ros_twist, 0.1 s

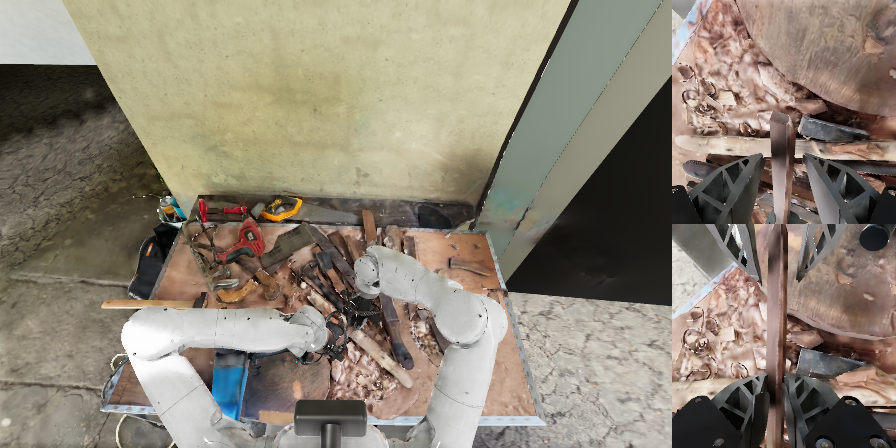R 379 -65 155, -31 21 -93, 70 72 -7, 10. L 313 0 159, 20 -28 -94, 69 72 -7, 30. Camera -56 -7 1174, 64 0 -77, 2 -100 1

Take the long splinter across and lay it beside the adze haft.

right_twist: {linear: {x: 0.000, y: 0.000, z: 0.000}, angular: {x: 0.00, y: 0.00, z: 0.00}}
right_gripper: {position: 0.000}
left_twist: {linear: {x: 0.003, y: -0.003, z: -0.015}, angular: {x: 0.00, y: 0.00, z: 0.00}}
left_gripper: {position: 0.030}
